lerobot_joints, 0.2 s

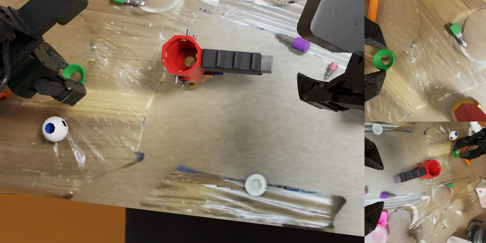R joints -35 -85 70 -136 -46 29 11, 286 -179 184, 23 55 -81, 93 -38 0, 55. L joints -56 48 -88 -105 90 67 31, 287 189 45, 1 -2 -100, -77 -64 1, 39. Camera 146 -210 901, 8 25 -96, 2 -97 -25
{"right_j1.pos": -35.4, "right_j2.pos": -85.4, "right_j3.pos": 70.5, "right_j4.pos": -136.0, "right_j5.pos": -46.2, "right_j6.pos": 28.7, "right_j7.pos": 11.5, "right_grip.pos": 58, "left_j1.pos": -56.0, "left_j2.pos": 47.8, "left_j3.pos": -88.0, "left_j4.pos": -104.8, "left_j5.pos": 90.2, "left_j6.pos": 67.4, "left_j7.pos": 31.4, "left_grip.pos": 41}

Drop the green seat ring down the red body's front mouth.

{"right_j1.pos": -33.5, "right_j2.pos": -89.1, "right_j3.pos": 71.7, "right_j4.pos": -133.4, "right_j5.pos": -45.9, "right_j6.pos": 23.4, "right_j7.pos": 12.0, "right_grip.pos": 58, "left_j1.pos": -59.6, "left_j2.pos": 46.1, "left_j3.pos": -87.1, "left_j4.pos": -108.1, "left_j5.pos": 94.0, "left_j6.pos": 72.5, "left_j7.pos": 33.9, "left_grip.pos": 0}
